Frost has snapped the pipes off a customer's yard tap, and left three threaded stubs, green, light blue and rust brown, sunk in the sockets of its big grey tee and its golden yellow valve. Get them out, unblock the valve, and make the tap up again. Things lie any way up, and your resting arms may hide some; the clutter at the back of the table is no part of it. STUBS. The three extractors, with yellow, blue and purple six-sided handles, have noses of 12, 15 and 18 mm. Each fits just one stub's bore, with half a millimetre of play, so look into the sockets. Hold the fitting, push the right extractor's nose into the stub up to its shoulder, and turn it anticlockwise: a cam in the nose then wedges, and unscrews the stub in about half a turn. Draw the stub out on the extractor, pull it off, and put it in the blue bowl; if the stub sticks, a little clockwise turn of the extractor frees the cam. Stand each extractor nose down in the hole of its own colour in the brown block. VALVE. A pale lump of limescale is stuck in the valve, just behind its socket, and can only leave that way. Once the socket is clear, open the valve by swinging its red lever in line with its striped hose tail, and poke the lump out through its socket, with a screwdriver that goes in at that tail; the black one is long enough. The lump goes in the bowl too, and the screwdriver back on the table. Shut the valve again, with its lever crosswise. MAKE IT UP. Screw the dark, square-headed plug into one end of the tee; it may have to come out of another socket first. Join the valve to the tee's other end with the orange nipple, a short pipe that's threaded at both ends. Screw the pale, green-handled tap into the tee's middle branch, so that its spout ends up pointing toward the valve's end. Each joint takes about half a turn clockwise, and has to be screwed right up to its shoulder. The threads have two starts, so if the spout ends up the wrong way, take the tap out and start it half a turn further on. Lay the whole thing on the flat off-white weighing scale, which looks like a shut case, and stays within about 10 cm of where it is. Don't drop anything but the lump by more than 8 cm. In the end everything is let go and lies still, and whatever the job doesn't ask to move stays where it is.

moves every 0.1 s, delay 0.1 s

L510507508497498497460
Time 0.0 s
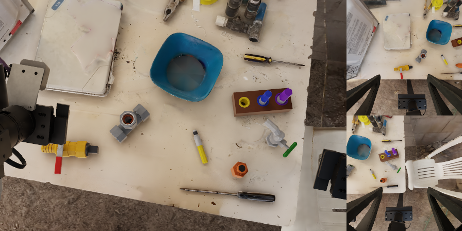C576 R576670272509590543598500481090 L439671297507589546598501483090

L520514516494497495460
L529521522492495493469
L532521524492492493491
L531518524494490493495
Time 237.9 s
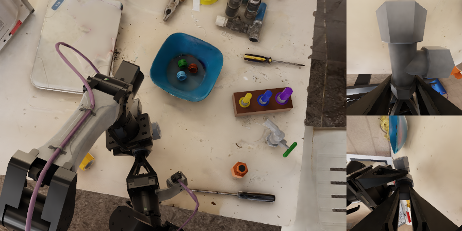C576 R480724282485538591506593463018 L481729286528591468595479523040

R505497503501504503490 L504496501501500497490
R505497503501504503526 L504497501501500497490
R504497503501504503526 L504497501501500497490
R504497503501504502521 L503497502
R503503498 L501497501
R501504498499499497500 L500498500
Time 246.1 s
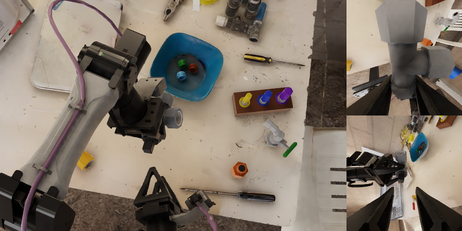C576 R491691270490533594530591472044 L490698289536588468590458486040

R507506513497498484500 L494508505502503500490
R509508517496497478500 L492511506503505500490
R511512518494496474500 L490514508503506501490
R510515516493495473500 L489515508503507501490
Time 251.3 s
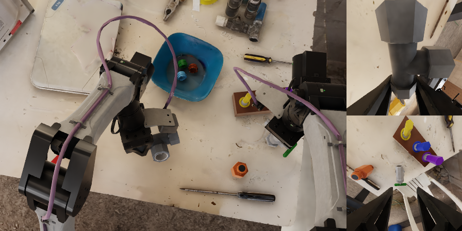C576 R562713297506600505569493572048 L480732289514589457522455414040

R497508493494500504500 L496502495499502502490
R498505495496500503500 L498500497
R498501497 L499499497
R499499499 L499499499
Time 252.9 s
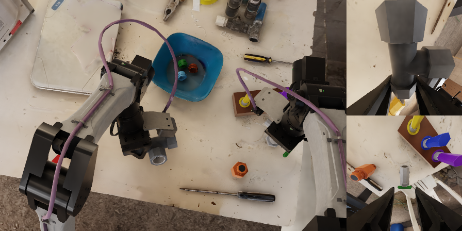C576 R562719295501600499569500572041 L479733287511589455521454414040

R500519501
R500520499
R500520498
R500517498
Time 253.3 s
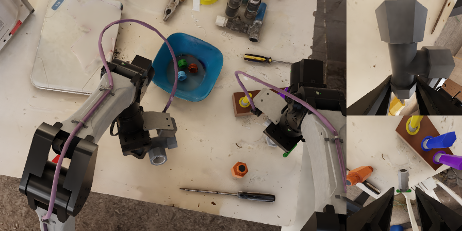C576 R562723295501600500569499572041 L479733287511589455521454414040

R500516497
R500517497
R500516496
R500514497
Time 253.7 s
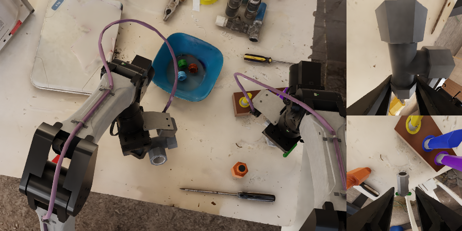C576 R562725295501600500569499572041 L479733287511589455521454414040

R500511497
R500509496
R500509496
R500509495
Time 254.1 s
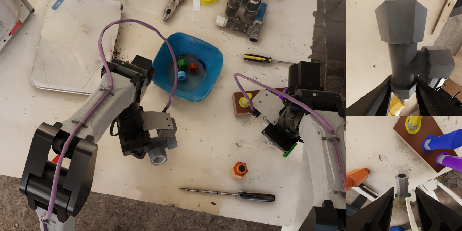C576 R562726296501600501569499572041 L479733287511589455521454414040

R500508496
R500505498
hold
hold
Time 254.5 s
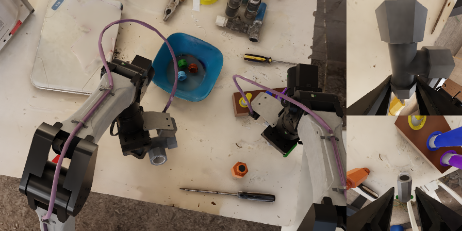C576 R562728295501600499569500572041 L479733287511589455521454414040

hold
hold
hold
R500500499500500500460
R500500499500500500460
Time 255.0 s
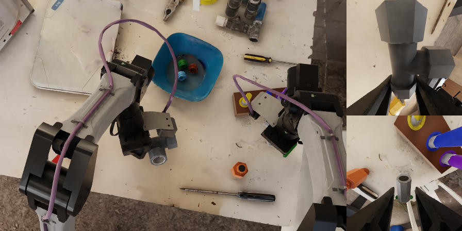C576 R562728295501600499569500572031 L479733287511589455521454414040

R500500499500500500481
R500500499500500500480
R500500500500500500480
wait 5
R500489500
R500479500
R500468500
R500458501
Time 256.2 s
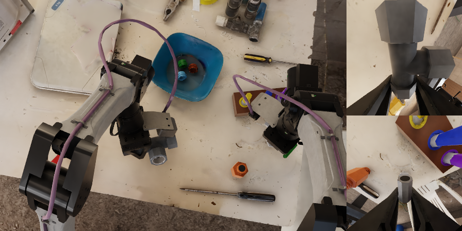C576 R562727294501600497569501572022 L479733287511589456521454414040

R497460504504498498490
R494466502504495497490 L499500501
R485475500506490494490
R479479502508485492490 L499501501
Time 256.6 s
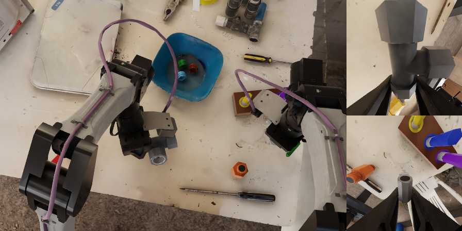C576 R561721294501600497568501573022 L479733287511589455521454414040

R471482504511480490490 L499501501
R470486504513478488490 L498501502500499500490
R470488505515478487490 L498501502
R471487507516477487490 L497501503
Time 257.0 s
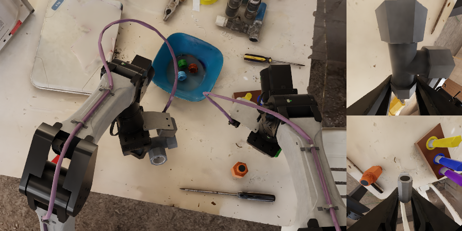C576 R551721292508600502552494585022 L479733287511589456521454414040

R472485509517478487490 L497502503
R473484510518479488490 L496502503
R473483508519480489490 L496503503500499501490
R472482506520480489490 L496503504
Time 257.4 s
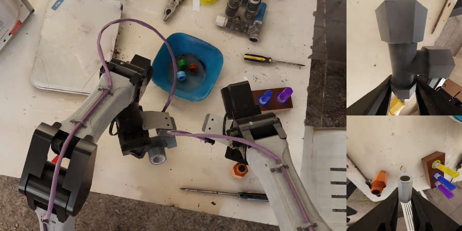C576 R540722290517598514528482594022 L479733287511589456521454414040

R472481506520480490490 L496503504
R472481506521481490490 L495504505500498501490
R471480505522481491490 L495504505
R470479503523480491490 L494505505
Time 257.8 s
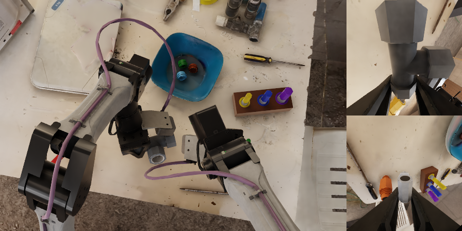C576 R530722286520594528503470595022 L478733288512589456522454414040

R469477501523480492490 L495505505
R469476500524480492490 L495505505500499502490
R470475499525482494490 L495506505
R471475498525483495490 L495506506
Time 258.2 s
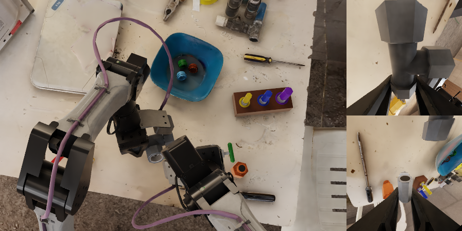C576 R520722280519587545477460589022 L477733288512589456523454414040

R471474496525483496490 L494506506500499502490
R470472495526483497490 L494507506
R470471491527482498490 L494507506
R470470488528482500490 L495507506500499502490
